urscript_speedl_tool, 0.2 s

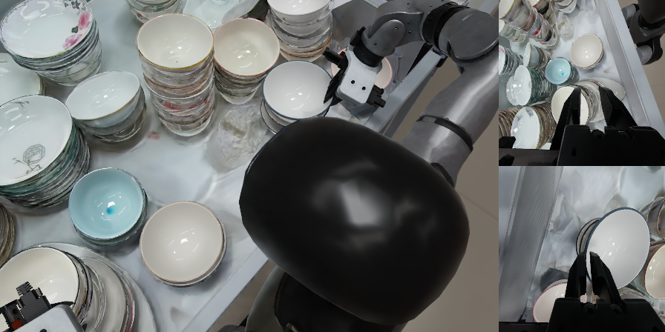R 148 633 422, -41 89 -19, -87 -32 36, 6. L -200 504 38, 28 81 52, 52 32 -79, 25. Camera 759, 0 91 42, 100 0 0

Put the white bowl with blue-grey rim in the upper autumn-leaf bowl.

speedl(in_tool([0.000, -0.002, 0.011, 0.02, 0.01, -0.01]), a=5) # right
rq_move(255) # right
speedl(in_tool([0.000, 0.000, 0.000, 0.00, 0.00, 0.00]), a=5) # left
rq_move(175) # left
